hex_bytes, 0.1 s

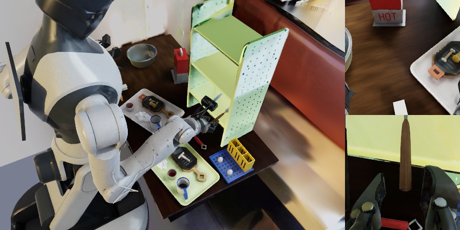R 181 946 763, 64 51 58, 67 0 -74, 41. L -255 860 1094, 94 27 20, 20 3 -98, 121. Camera 1077, 0 76 65, 100 0 0

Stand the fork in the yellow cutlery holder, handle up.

7FE8007FC800800800FFF800800800800800800000
